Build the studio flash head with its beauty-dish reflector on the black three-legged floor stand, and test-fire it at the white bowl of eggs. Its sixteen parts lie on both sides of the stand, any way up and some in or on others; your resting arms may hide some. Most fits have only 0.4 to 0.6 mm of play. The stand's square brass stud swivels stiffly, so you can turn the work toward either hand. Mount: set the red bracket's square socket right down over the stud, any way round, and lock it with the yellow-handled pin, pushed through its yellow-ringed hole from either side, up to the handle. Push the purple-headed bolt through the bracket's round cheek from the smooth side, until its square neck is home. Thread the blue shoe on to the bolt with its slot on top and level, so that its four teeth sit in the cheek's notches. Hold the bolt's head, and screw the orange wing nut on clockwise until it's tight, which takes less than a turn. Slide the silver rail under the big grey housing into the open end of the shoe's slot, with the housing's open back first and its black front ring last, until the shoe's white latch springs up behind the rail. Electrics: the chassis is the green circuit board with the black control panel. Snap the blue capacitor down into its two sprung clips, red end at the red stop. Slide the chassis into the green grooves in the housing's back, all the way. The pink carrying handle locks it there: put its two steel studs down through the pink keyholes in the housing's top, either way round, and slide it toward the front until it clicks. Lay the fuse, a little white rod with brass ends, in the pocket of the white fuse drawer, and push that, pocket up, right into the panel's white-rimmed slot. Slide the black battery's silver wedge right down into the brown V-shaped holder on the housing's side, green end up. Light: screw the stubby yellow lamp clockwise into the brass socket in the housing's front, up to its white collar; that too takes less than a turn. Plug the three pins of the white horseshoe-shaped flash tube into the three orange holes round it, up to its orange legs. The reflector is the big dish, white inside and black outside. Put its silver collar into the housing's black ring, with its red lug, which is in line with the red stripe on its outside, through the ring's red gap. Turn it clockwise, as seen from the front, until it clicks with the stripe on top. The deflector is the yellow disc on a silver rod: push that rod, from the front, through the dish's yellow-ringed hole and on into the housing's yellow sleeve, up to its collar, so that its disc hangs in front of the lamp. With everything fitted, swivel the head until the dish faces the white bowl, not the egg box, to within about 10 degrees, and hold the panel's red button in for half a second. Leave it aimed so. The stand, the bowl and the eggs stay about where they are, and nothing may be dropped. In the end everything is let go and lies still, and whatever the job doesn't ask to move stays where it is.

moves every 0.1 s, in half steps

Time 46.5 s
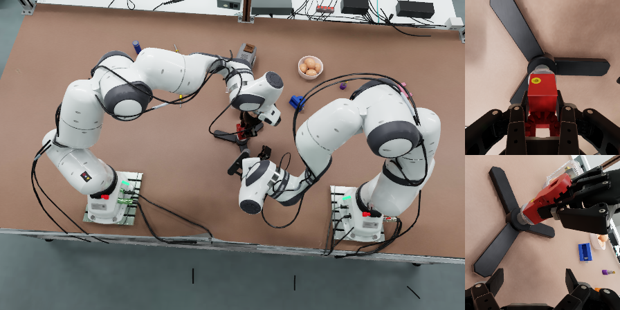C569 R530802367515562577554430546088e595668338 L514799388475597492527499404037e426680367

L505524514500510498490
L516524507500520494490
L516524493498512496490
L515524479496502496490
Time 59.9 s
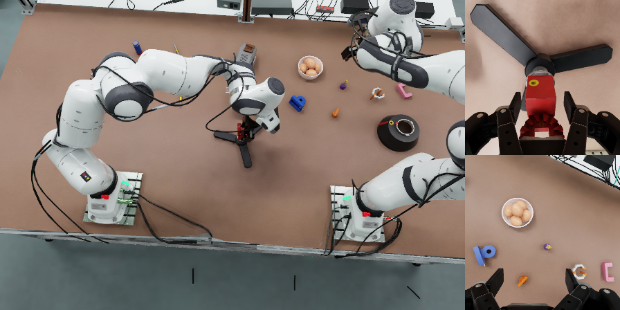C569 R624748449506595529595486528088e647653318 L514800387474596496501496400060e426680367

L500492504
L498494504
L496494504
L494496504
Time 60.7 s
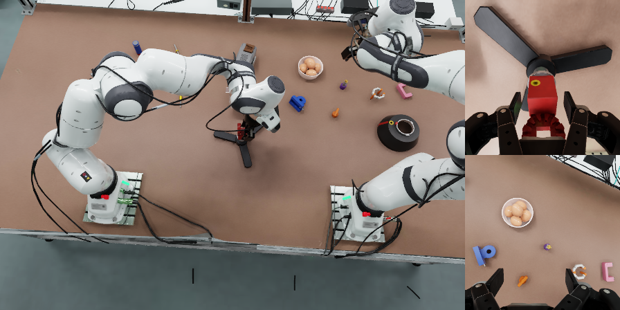C569 R624748449506595529595486528088e647653318 L514800388474597496501496400060e426680367

L494498500
L500480500
L506462502
L512444504
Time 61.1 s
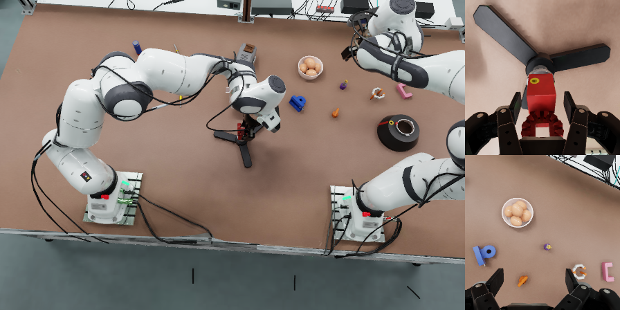C569 R624748449506595529595486528088e647653318 L514798387474596496501496400060e426680367

L516430505
L516424505500506498478
L516422505498514496478
L510418508494522494478
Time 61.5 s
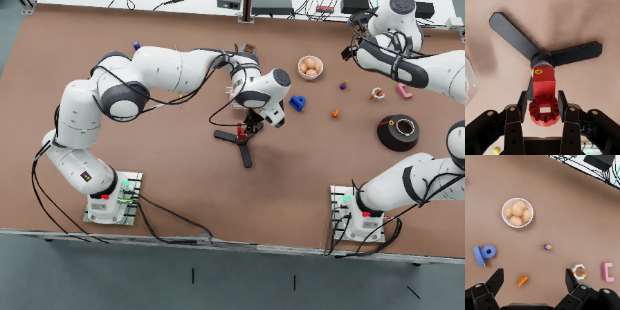C569 R624748449506595529595486528088e647653318 L517787389474597498497497400041e425678366

L504414510492528494493
L485408523490536492500
L471402533488542490500
L452414542486544491500
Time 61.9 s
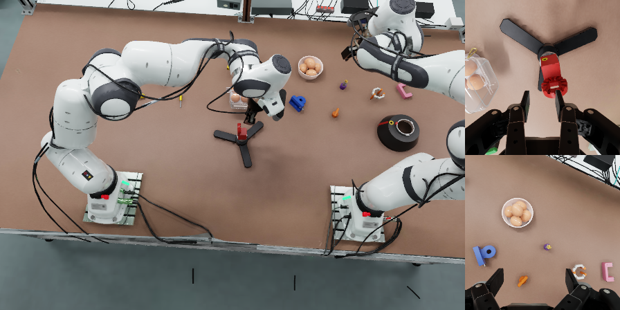C569 R624748449506595529595486528088e647653318 L516774394477597500478495403038e420674365

L438428543486542491500
L433448533488534492500
L427466531490532492500
L425476531490532490500
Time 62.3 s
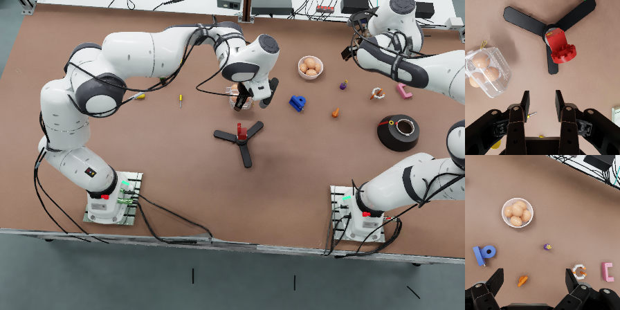C569 R624748449506595529595486528088e647653318 L507766403479598499460491409038e412668364

L425480533490532488500
L422486539492532488500
L418490541494530488500
L418494541494530488500
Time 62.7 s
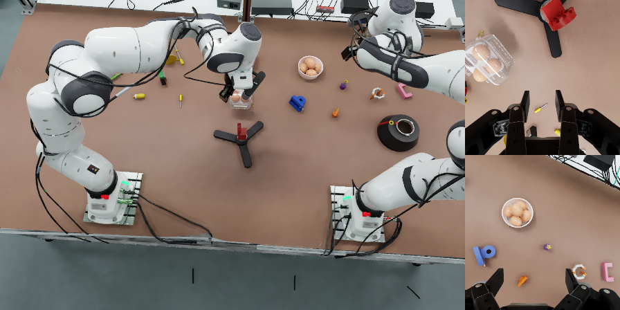C569 R624748449506595529595486528088e647653318 L495764411481598499445488418038e405663361

L441496524496520488500
L443502524496520488500
L441506526496522488500
L431508535496524488500
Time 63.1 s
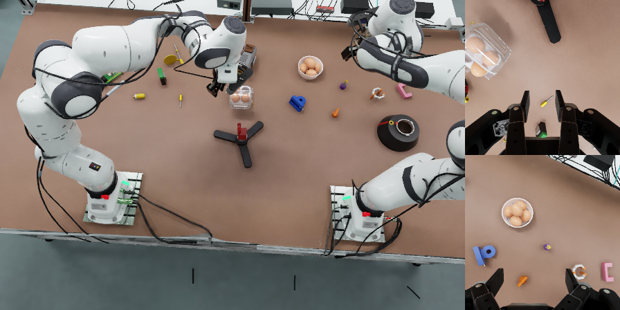C569 R624748449506595529595486528088e647653318 L486765417483599499434488425038e399660358

L445504528498518488500
L441506532498518488500
L439510535498520488500
L432514539498524488500
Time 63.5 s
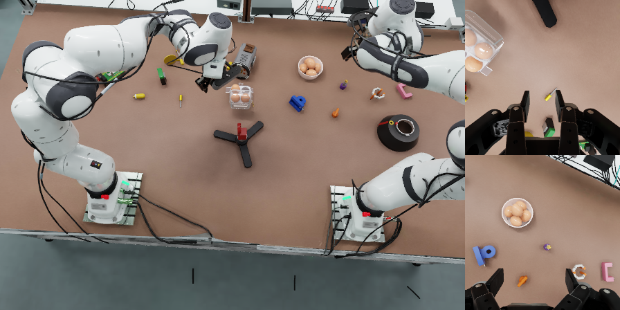C569 R624748449506595529595486528088e647653318 L477767423485599499426488434038e396659356

L447510530498516488500
L445514530498516488500
L443518532500520488500
L436524539499524486500
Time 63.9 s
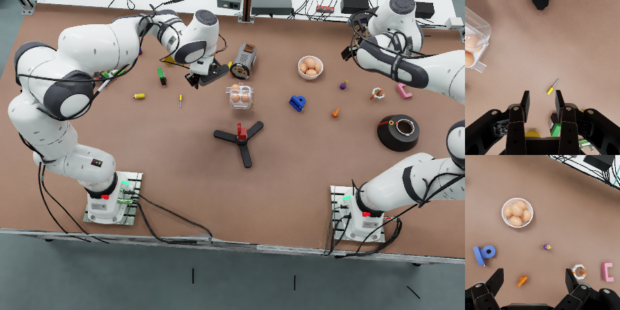C569 R624748449506595529595486528088e647653318 L468771429486599499419488443038e394658356

L451516528500516488500
L447522530500516488500
L447526530500520488500
L441534536499524486500
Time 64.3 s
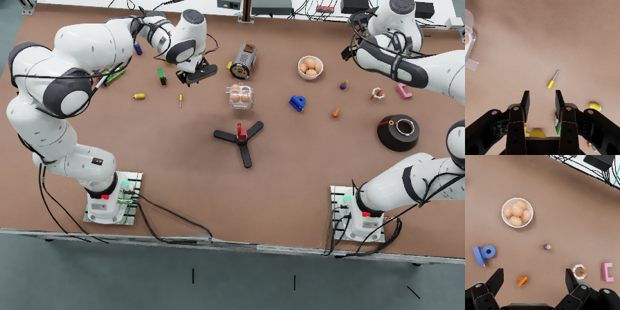C569 R624748449506595529595486528088e647653318 L459776434488599499413489453038e392658356

L455524528500518488500
L455532528500518488500
L457540528500522488500
L455552534499526486500
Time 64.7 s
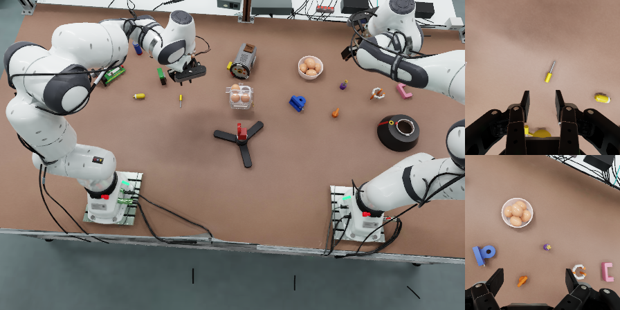C569 R624748449506595529595486528088e647653318 L451781439491600499407491464038e390658357

L467542527500518488500
L469554529500520488500
L475566529499522486500
L479566529500522488500
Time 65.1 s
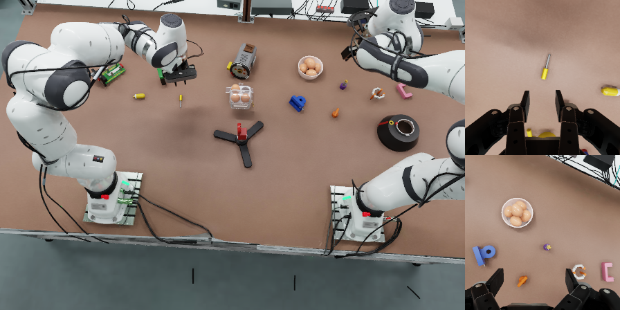C569 R624748449506595529595486528088e647653318 L445788442494600499403494475038e389658360

L479576527500522488500
L483576527500522490500
L489560522502518492500
L493556520502516494500
